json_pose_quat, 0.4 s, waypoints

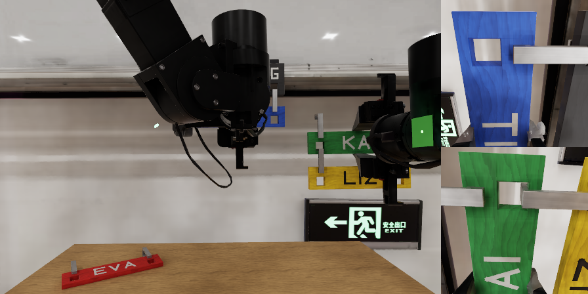R 410 -229 112, 100 0 -5, -5 -2 -100, 36. L 452 -38 158, 100 -2 -2, 2 0 100, 36. Camera -34 -12 114, 100 1 -2, 1 -100 -1
{"right": {"position": [0.410, -0.229, 0.112], "rotation": [0.481, -0.517, 0.508, -0.493], "gripper": 0.036}, "left": {"position": [0.452, -0.038, 0.158], "rotation": [0.499, 0.509, 0.500, 0.492], "gripper": 0.036}}

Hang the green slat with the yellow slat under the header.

{"right": {"position": [0.410, -0.229, 0.113], "rotation": [0.480, -0.517, 0.509, -0.493], "gripper": 0.022}, "left": {"rotation": [0.503, 0.505, 0.503, 0.489], "gripper": 0.047}}
